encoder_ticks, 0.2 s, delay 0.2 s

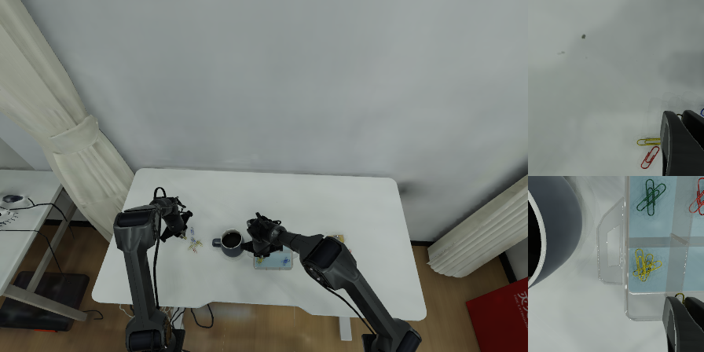R joints 49 143 -100 -1 52 49, 298 41 83, -1 -1 -100, 2 -100 1, 7. L joints 10 134 -76 1 36 -47, 382 364 46, -2 0 -100, 81 -59 -1, 7. Camera -84 10 1135, 57 3 -82, 4 -100 -1
2600,3680,913,2033,2641,2607,7,2157,3575,1184,2064,2454,1509,7

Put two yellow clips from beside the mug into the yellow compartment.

2602,3699,880,2036,2654,2609,0,2157,3574,1185,2064,2455,1509,0
